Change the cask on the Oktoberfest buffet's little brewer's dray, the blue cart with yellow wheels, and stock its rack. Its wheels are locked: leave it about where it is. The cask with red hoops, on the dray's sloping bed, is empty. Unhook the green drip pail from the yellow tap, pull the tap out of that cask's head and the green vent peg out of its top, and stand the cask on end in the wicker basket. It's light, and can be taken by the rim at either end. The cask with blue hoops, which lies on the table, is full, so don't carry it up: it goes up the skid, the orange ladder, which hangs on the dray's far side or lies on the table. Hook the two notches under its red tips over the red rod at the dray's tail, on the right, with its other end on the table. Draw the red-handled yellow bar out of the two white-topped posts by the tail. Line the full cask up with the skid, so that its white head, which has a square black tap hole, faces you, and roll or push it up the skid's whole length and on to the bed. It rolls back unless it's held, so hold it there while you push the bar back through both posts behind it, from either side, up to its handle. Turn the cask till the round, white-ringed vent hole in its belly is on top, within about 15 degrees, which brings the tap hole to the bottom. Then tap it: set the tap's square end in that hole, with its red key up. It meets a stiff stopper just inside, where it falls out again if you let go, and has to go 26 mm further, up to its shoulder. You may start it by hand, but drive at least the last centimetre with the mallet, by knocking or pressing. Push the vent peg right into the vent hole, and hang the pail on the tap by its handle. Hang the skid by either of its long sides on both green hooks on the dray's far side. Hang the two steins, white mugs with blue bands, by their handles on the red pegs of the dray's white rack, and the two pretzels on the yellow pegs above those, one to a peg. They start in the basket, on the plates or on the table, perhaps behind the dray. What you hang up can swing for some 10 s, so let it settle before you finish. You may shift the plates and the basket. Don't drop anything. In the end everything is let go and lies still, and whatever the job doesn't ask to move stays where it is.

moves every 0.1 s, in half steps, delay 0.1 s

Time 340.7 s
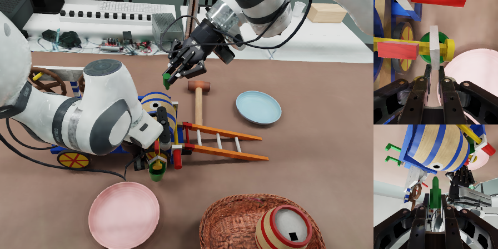C548 R498609386435566461558510419020e631543335 L487660349519598504518500402010e425516278

R446516471475504512490
R457522482481504510490
R464524493485504509490
R470524497487504509490
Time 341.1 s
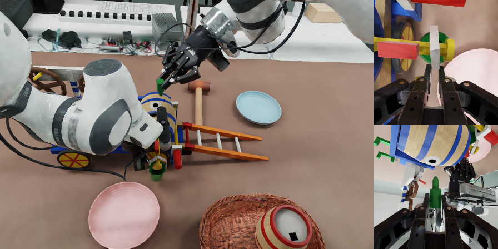C548 R495612383434562458557506418020e629545336 L487660349519598504518500402010e425516278

R472524498487502509490
R474524496489502509490
R474526496489502509490
R474524496491502509490
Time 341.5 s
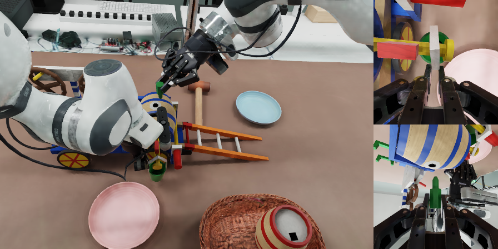C548 R495614383434562458557504418020e629546337 L487660349519598504518500402010e425516278

R474520494491500509490
R474514494491500509490
R474510494491500509490
R474508494491500511490
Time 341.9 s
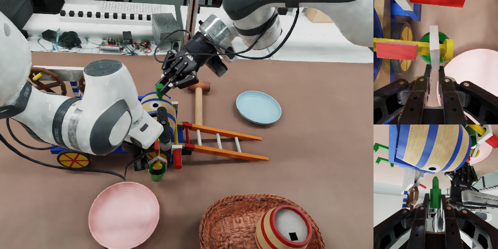C548 R495615383434562458556504418020e629546337 L487660349519598504518500402010e425516278

R474508494491500511490
R474508494491500509490
R476510494493500509490
R476510494493500509490
R476510494493500509490
R476510494493500509490
R476510494493500509490
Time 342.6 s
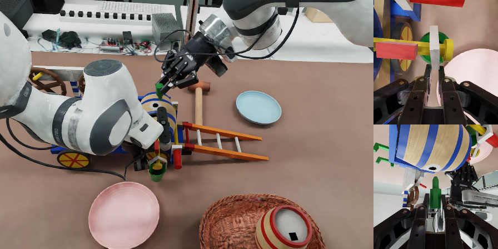C548 R494615383433561457556504417020e628547337 L487660349519598504518500402010e425516278

R478510494493500507490
R484508499495500506490
R490502501
R494496501
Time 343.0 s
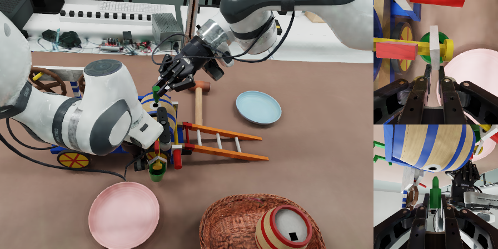C548 R492617382432558456556503417020e628548338 L487660349519598504518500402010e425516278

R496494502
R496494500
R496494500
R496496498
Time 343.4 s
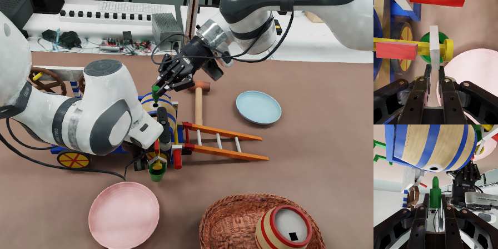C548 R492617382431558456556504417020e627548338 L487660349519598504518500402010e425516278

R496496498
R496496500
R496496500
R498496500
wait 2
R496504502 L500500500500500500519
R496512504 L500500500500500500519
R496518504 L500500500500500500519
R496520504 L500500500500500500509
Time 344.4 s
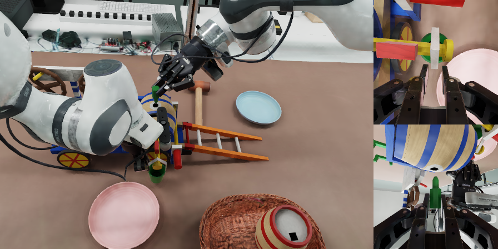C548 R492618383431558456556503417020e627549339 L487660349519598504518500402029e425516278

R498520504 L496486498
R498518504 L494470497
R498518502 L492454499
R498518502 L490440499
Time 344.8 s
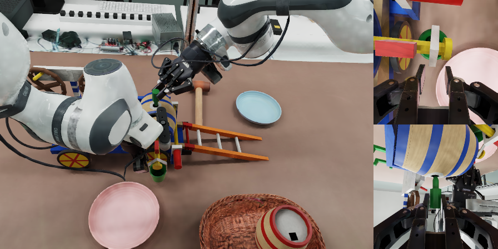C548 R492621383431558456556503417020e627550339 L486659348518598503518499402028e425516276

R498514500 L494446499
R498514500 L496448500
R500516500 L498456498
R500516500 L500464496
